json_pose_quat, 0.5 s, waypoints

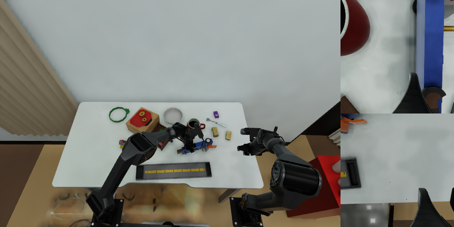R 245 -359 201, 13 0 -99, -3 -100 0, 29. L 342 -91 99, 10 -33 -94, -95 -30 0, 47. Camera -110 18 1065, 57 1 -82, 0 -100 -1
{"right": {"position": [0.245, -0.359, 0.201], "rotation": [0.000, -0.998, 0.017, -0.066], "gripper": 0.029}, "left": {"position": [0.342, -0.091, 0.099], "rotation": [0.105, 0.793, -0.583, 0.142], "gripper": 0.047}}

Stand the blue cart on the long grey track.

{"right": {"rotation": [-0.001, -0.998, 0.019, -0.067], "gripper": 0.030}, "left": {"position": [0.344, -0.104, 0.067]}}
